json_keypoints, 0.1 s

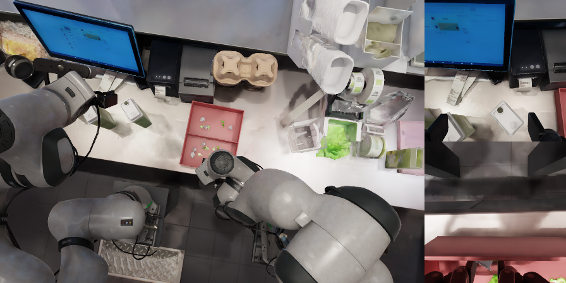R 207 -10 18, 0 0 -100, 4 100 0, 27. L 348 366 395, 46 2 -89, 0 -100 -3, 89. Camera 183 15 1104, 11 2 -99, 16 -99 0
{"right": {"points": [207.3, -10.5, 137.7, 206.3, -33.8, 17.7, 208.0, 13.4, 17.8]}, "left": {"points": [292.6, 363.5, 501.5, 347.7, 311.6, 393.6, 348.2, 420.5, 396.5]}}

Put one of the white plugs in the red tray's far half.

{"right": {"points": [206.3, -12.7, 139.7, 205.6, -35.8, 19.7, 207.2, 10.8, 19.8]}}
